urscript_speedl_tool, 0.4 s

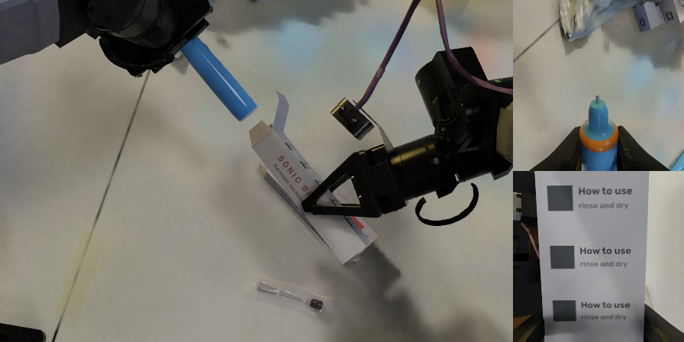R 109 588 186, -88 42 -23, 34 88 32, 49. L -49 539 363, 23 88 41, 73 -44 52, 22. Camera 724, 6 93 35, 100 -7 0

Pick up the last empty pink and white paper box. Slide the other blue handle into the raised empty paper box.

speedl(in_tool([0.000, 0.000, 0.000, 0.00, 0.00, 0.00]), a=5) # right
rq_move(121) # right
speedl(in_tool([-0.021, -0.004, 0.004, 0.01, 0.00, 0.00]), a=5) # left
rq_move(255) # left
